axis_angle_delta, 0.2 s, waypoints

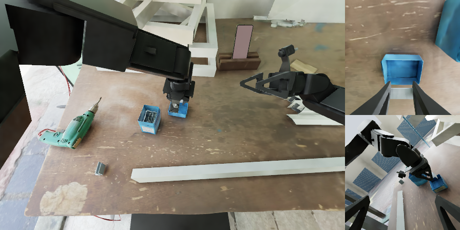R 523 -203 210, 1 100 -1, 70 -1 -71, 99. L 560 8 74, -1 1 -100, 19 98 0, 32. Base. Camera 217 25 560, 51 1 -86, 0 -100 -2

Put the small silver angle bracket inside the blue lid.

right position: 0.0 0.0 0.0; rotation: -0.07 0.71 -0.70 0.1; gripper: 10.0
left position: 0.4 0.0 -0.5; rotation: 0.43 -0.45 -0.79 2.0; gripper: 2.5
base: 0.0 0.0 0.0
